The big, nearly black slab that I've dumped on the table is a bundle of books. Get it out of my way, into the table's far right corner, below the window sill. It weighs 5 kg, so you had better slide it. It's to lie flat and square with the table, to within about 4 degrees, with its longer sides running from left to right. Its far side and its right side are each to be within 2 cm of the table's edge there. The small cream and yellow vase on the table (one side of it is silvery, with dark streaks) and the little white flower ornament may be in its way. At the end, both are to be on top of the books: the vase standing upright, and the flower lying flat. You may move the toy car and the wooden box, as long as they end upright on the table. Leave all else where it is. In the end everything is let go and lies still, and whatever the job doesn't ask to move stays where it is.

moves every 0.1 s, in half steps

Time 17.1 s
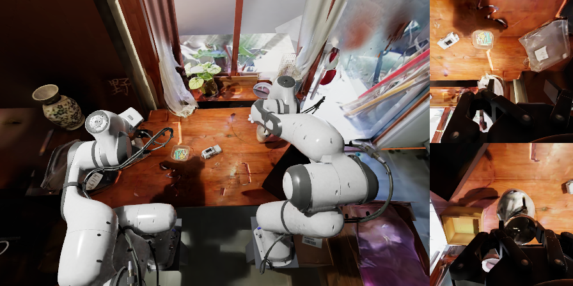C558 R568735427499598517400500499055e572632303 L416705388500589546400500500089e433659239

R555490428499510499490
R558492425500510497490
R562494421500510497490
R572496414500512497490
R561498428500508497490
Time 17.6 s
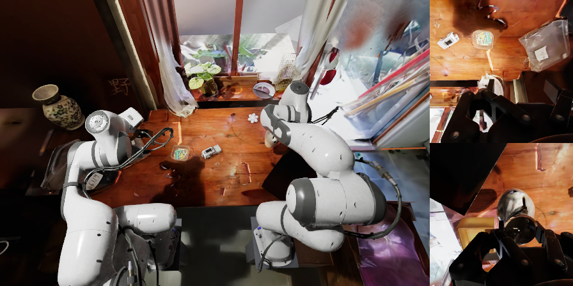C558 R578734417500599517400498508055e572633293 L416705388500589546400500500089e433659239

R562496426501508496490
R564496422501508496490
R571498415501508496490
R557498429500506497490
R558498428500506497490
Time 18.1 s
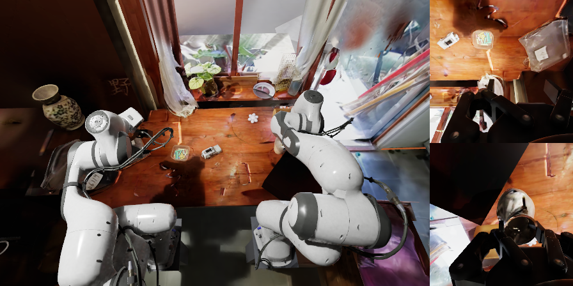C558 R591734405501599517401498517055e572635282 L416705388500589546400500500089e433659239

R559498423500506497490
R568498418500508494490
R555500430501504496490
R557500429501504496490
R557502426500506497490
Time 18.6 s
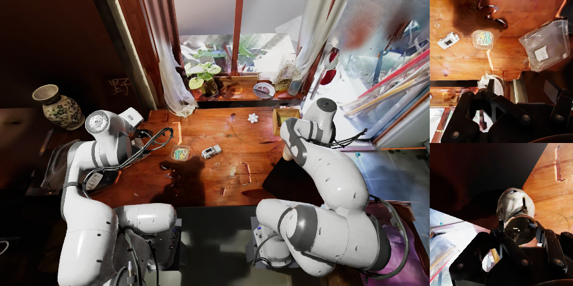C558 R601734395503599517403499524055e570638273 L416705388500589546400500500089e433659239

R561502425500506497490
R552502433500504497490
R538516447500502497490
R523528458
R516536465
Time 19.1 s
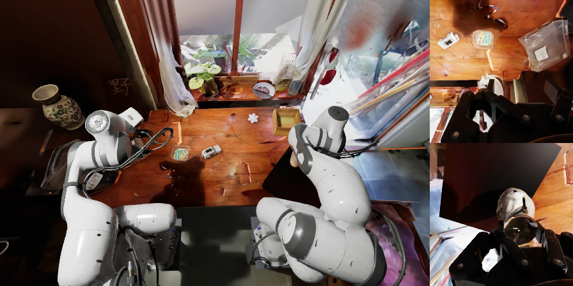C558 R609736387504599516404499529055e567640268 L416705388500589546400500500089e433659239

R515536475500498497490
R515532480
R516526485504496496490
R514524486503496494490
R514524486501496496490
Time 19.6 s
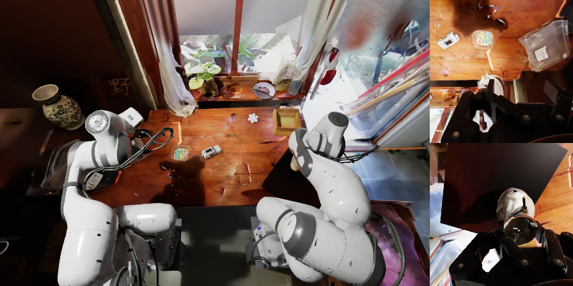C558 R611740384504599515405499530055e567640268 L416705388500589546400500500089e433659239

R513524488
R514522489
R511516492503496497490
R510512493501496496490
R509510495501494496490
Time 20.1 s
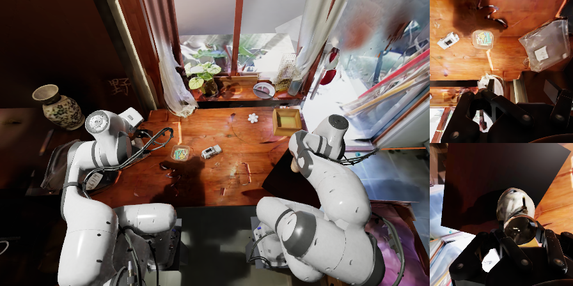C558 R612742383504599515405499531055e567640268 L416705388500589546400500500089e433659239

R507508496501494496490
R507508496501494496490
R504506496
R501504499
hold
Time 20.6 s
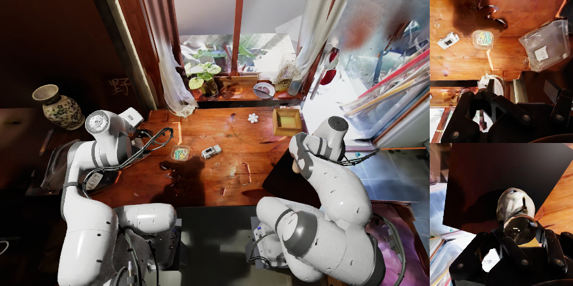C558 R613744382505599516404500529055e567640268 L416705388500589546400500500089e433659239

R496498501
R496498501
R494498500
R496498501
R496498501
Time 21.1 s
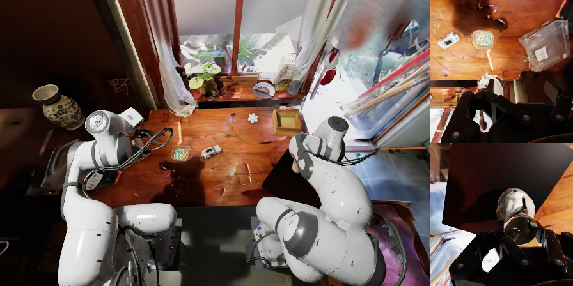C558 R613744382505599516404500528055e568640267 L416705388500589546400500500089e433659239

hold
hold
hold
hold
R499500499500502500534
R499500499500502500534
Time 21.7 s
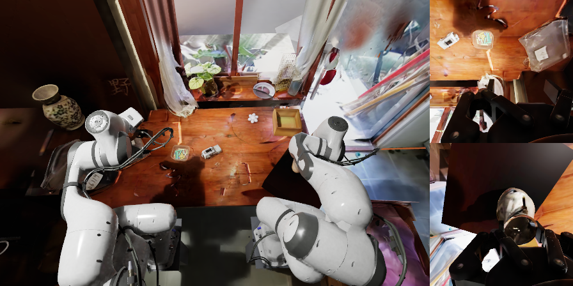C558 R613743383505598517404500528059e568641267 L416705388500589546400500500089e433659239

R499500499500502500534
R499502499499502501526
R500506497499502501517
R499510496499502501508
R499510496
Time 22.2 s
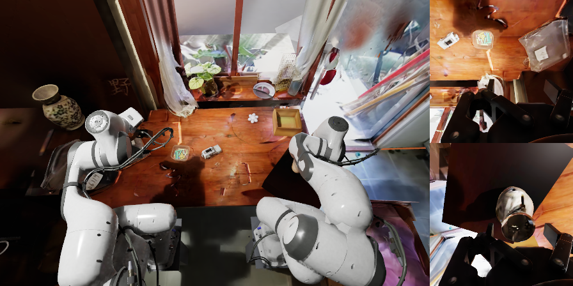C558 R613743383505598517404500529089e567641266 L416705388500589546400500500089e433659239

R500508497
R501506499
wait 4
R499460496
R497422489
R505404523497498500500
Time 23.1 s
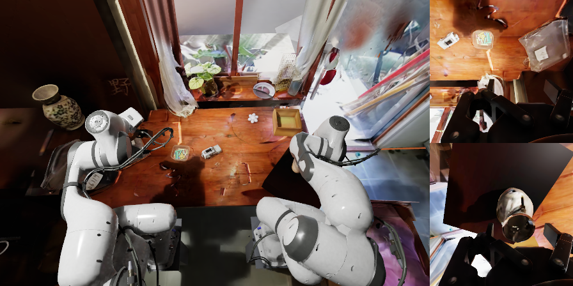C558 R613740382505598517404500529089e568641267 L416705388500589546400500500089e433659239

R510400557496494501500
R518430608493490501500
R524464649487486504500
R532504675482484504500
R540534692480482505500
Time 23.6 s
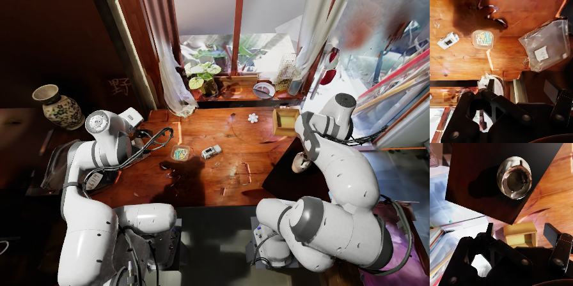C558 R617729400505599516403501525089e573636281 L416705388500589546400500500089e433659239

R547562696480482505491
R550580693483482505491
R549592686484482504487
R547598682486482503494
R545598679489482503489
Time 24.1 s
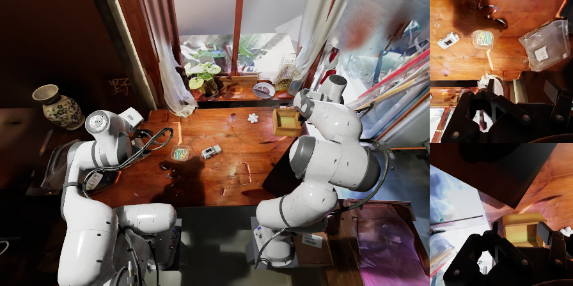C558 R624742427503600508402501519073e579634319 L416705388500589546400500500089e433659239

R542598679489482503494
R538592672491482503490
R532588663490482504495
R523574639491484505493
R517562619493486507500
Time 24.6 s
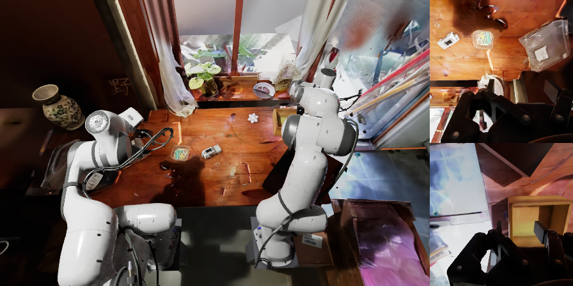C558 R632761456504600502401504511060e583650353 L416705388500589546400500500089e433659239

R515550602494488508494
R512542594494488508500
R506526569496490510500
R499512548497492508500
R494502531498494510500
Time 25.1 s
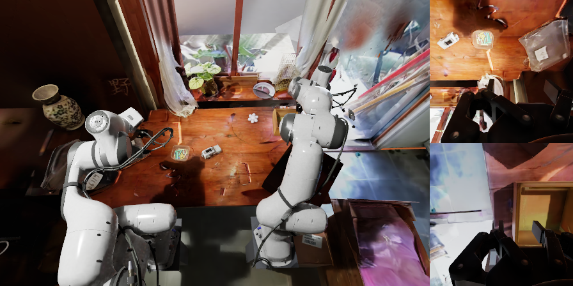C558 R636769467504600499400504507056e586662365 L416705388500589546400500500089e433659239

R488494520500494508500
R487492515501496510500
R484492512501496510500
R489494508500496508500
R494498506
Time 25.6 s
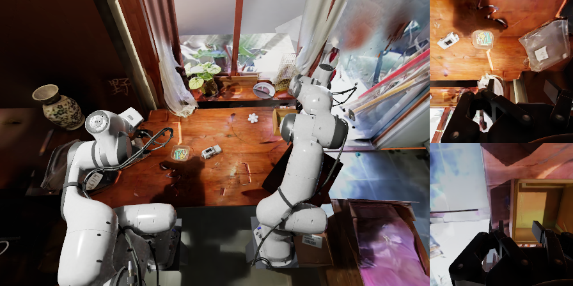C558 R635768469501600500400501506056e587663365 L416705388500589546400500500089e433659239

R497502503
R499504501
R499504501
hold
hold
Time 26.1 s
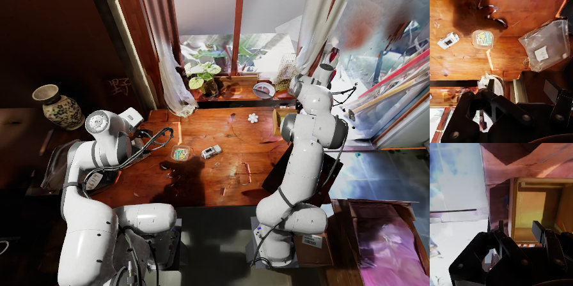C558 R634768469500600499400500505056e588665366 L416705388500589546400500500089e433659239

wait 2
R500528497
R500558497
R501572499
R501580501
R503580503
R503566503
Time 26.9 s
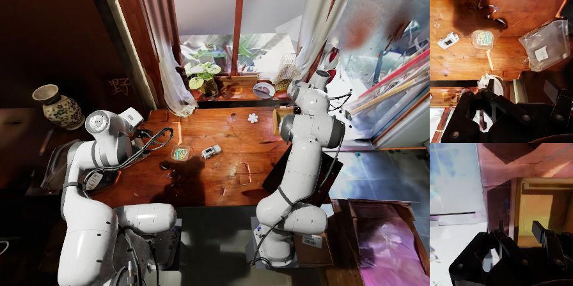C558 R634781469499600498400499506056e588669369 L416705388500589546400500500089e433659239

R503552503
R503538503
R503528503
R503524503
R501522501
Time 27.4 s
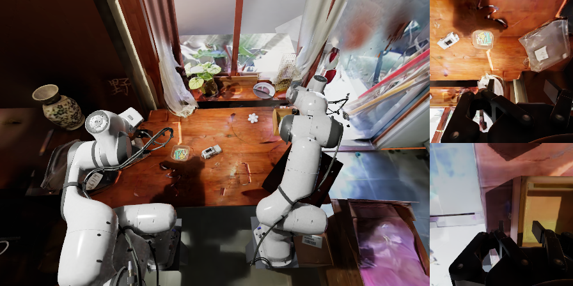C558 R634787469499600498400499506056e589672371 L416705388500589546400500500089e433659239

R501518501
R501512501
R501506501504500499460
R501504501504500499460
R501502501504500499460
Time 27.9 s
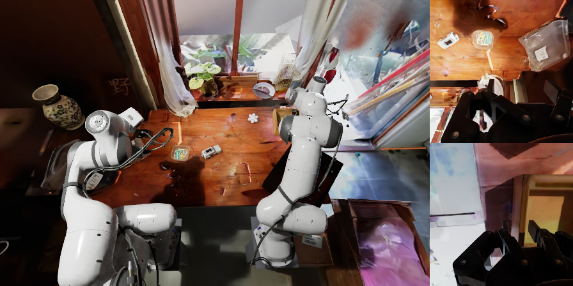C558 R634789469500600498400500506038e589673372 L416705388500589546400500500089e433659239

R500502500504500499460
R500504497501500499467
R497502494500500500477
R497500494500498500486
R499498496500500500490
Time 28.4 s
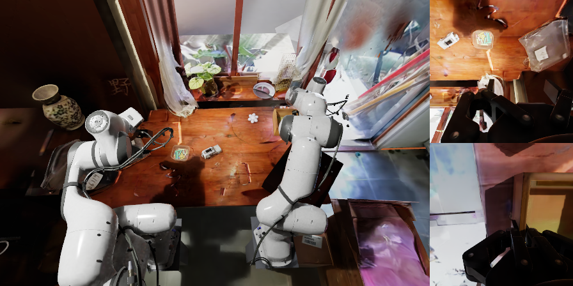C558 R635790470500600500400500506011e589673372 L416705388500589546400500500089e433659239

R499498496500500500490
R499498496500500500490
R499498496
R499498496
R499498496
R499498496
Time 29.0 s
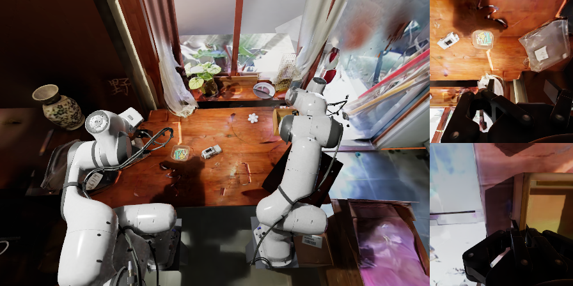C558 R635790470500600500400500506011e589672371 L416705388500589546400500500089e433659239

R496472496
R492446497
R490420498
R487400501
R489416500
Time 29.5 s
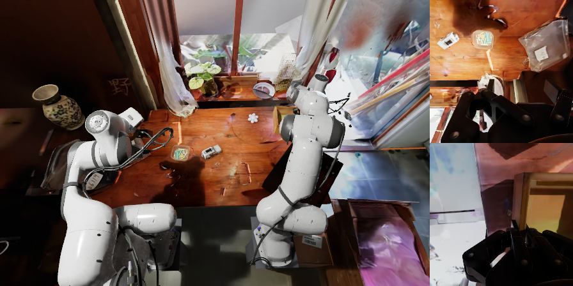C558 R634784469499600501400499506011e589670370 L416705388500589546400500500089e433659239

R492440497
R496466496
R499484496
R500488497
R501486499
